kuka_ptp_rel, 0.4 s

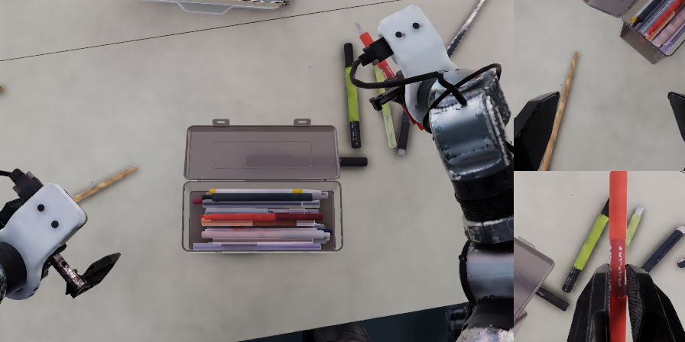R joints -56 -43 17 18 18 83 38, 378 -210 84, 46 17 -87, 37 -93 1, 12. L joints -40 92 -33 -27 -71 46 -28, 258 146 123, 36 -53 -77, -83 -56 0, 82. Camera 142 -15 844, 20 -3 -98, -15 -99 0

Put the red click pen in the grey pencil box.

R: PTP_REL {A1 4.95, A2 -4.12, A3 11.29, A4 -31.46, A5 3.38, A6 1.14, A7 3.37}
R: GRIP(0.0)
L: GRIP(82.0)
